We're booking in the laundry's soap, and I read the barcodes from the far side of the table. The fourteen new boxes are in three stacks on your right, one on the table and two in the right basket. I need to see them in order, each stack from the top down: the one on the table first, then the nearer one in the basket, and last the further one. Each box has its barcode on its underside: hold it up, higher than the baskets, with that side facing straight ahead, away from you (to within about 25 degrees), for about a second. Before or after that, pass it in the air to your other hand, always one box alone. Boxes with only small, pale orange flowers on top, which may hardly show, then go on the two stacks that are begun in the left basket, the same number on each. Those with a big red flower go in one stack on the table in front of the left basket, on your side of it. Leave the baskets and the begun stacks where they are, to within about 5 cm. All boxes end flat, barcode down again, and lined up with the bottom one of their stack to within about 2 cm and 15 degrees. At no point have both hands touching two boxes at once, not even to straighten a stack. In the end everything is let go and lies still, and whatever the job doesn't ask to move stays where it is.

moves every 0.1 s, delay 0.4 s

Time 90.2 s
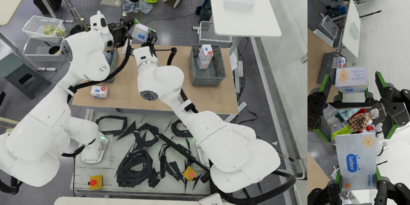C565 R491645409497511599541410511055e571647260 L478639410559536572542410510081e389644265

hold
hold
hold
hold
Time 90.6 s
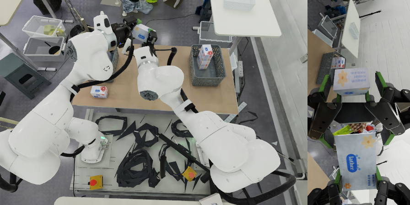C565 R491645409497511599541410511055e571647260 L480640411559535572541410510081e390643266

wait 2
L500499499500500500460
L499499499500500500460
L499500499500500500460
L500500500500500500460
L500500500500500500460
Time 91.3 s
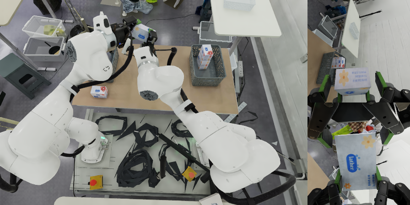C565 R491645409497511599541409511055e571647260 L480640411559535572541409510080e390643266

L501500500500500500460
L501500500500500500460
R499499499500499500527 L501500500500500500460
R499499499500499500526 L500500500
